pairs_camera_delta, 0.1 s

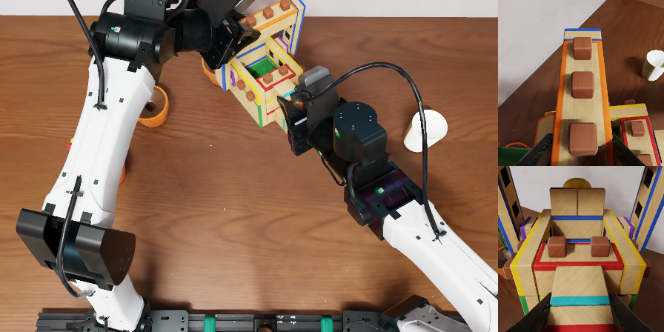R 71 -115 710, -49 -65 58, 86 -48 19, 32. L -2 -218 665, 72 -23 65, 53 79 -30, 31. Camera 901, 0 -34 -94

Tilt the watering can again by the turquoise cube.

R: position x=+1 y=+17 z=+25 rotation rx=-1.9 ry=+1.4 rz=-2.0 grip=-2 | L: position x=+4 y=+9 z=-18 rotation rx=+1.0 ry=+0.9 rz=-0.3 grip=-31
